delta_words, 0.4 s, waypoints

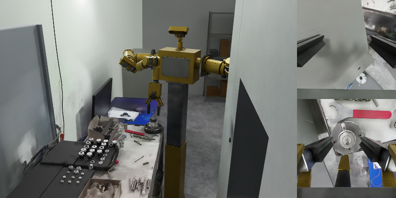R 35 736 1707, -6 99 -13, -92 0 39, 62. L 614 442 1648, -38 64 -66, -57 40 72, 91. Camera 865, 0 34 94, 100 0 0

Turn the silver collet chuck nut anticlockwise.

R right 1 down 38 away 1 open 1 L right 0 tipaway 0
